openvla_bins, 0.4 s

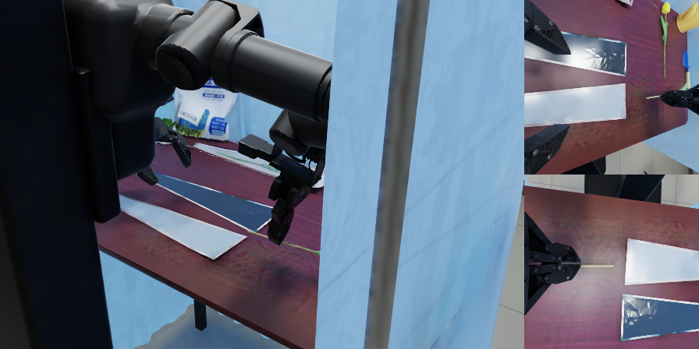R 33 129 1366, -20 78 59, 54 -41 73, 3. L -202 16 1543, 51 86 2, -61 37 -70, 108. Camera 831, 0 -88 -47

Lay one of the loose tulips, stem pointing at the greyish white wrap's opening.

120 161 143 128 138 135 0 128 128 128 128 128 128 255
